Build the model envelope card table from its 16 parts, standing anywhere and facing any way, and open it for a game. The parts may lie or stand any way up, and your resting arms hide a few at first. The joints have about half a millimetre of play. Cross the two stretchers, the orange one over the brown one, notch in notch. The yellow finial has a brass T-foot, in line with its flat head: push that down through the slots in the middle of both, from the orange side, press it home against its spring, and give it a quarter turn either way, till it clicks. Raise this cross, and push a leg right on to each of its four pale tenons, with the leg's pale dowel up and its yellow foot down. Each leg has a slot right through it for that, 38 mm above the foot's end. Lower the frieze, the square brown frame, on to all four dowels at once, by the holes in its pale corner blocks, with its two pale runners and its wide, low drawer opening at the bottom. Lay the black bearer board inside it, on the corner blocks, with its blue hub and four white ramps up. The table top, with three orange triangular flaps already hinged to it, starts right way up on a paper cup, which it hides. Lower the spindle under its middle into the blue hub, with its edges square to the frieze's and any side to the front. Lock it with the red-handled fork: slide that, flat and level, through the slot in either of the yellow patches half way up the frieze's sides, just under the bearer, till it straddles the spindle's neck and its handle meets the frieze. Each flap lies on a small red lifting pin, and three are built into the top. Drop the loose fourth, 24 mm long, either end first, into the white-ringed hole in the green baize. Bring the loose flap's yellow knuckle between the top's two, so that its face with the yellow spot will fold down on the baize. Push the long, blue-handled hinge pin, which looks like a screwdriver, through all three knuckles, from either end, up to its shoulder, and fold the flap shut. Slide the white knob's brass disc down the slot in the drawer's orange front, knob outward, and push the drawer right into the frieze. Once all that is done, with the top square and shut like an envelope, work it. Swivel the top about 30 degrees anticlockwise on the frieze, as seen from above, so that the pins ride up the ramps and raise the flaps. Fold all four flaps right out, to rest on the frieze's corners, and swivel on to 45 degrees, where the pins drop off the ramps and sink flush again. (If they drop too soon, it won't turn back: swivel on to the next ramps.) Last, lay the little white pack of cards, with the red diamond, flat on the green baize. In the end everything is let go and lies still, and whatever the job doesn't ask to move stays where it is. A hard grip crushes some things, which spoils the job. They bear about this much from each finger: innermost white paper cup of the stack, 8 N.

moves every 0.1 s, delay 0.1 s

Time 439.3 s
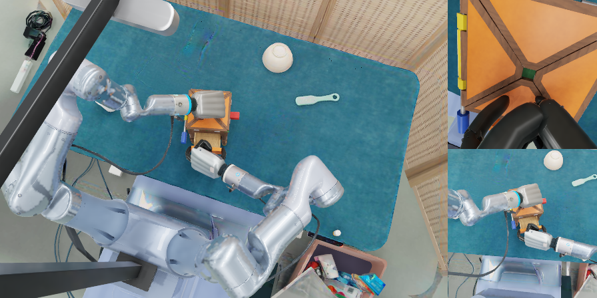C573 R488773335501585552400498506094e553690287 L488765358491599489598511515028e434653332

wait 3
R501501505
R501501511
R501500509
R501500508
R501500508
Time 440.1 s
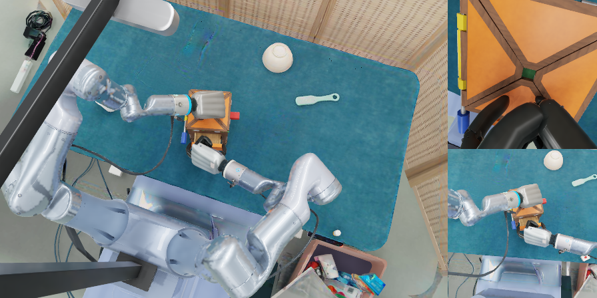C573 R488773338501586552400498506094e552689288 L488765358491599489598511514028e434653332

R501500508
R500501505
R500501505
R500501506
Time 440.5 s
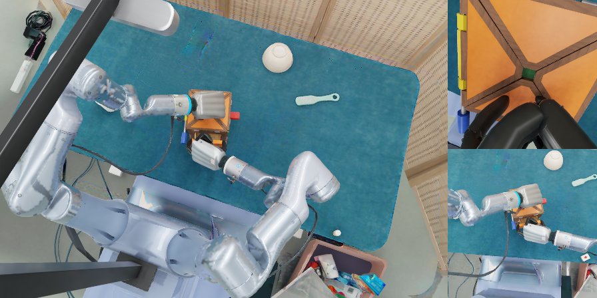C573 R488773341501585552400498506094e551689289 L488765358491599489598511514028e434653332

R500501505
R500501504
R500501504
R500501502
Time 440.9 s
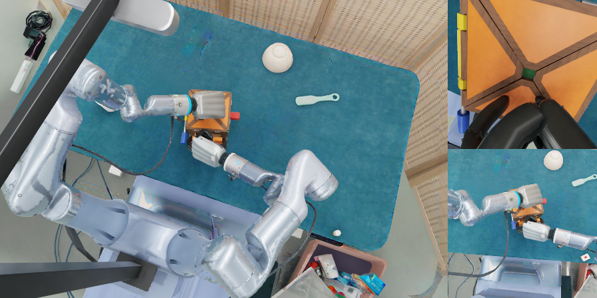C573 R488773344501585552400498506094e550689290 L488765358491599489598511514028e434653332

hold
hold
hold
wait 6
R500500499500499500516
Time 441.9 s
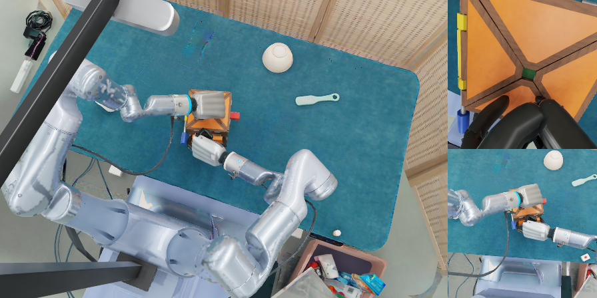C573 R488773344501585552400498506094e550689290 L488765358491599489598511514028e434653332

R500500499500499500516
R500500499500500500515
R500500500500500500505
hold
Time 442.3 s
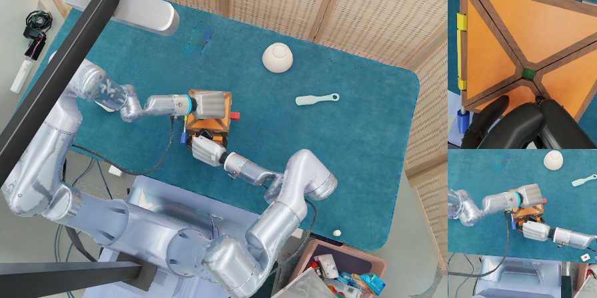C573 R488773343501585552400498505100e550689290 L488765358491599489598511514028e434653332

hold
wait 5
R499502489
R499505478
R505508468498505501500
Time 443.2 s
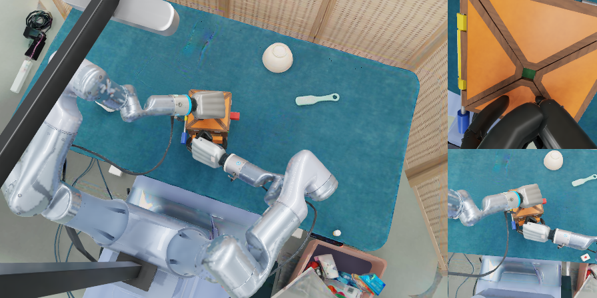C573 R488774340501585553400499505100e552690288 L488765358491599489598511514028e434653332

R510507465498509502500
R509506473498508502500
R516504478498511502500
R523502477498514502500
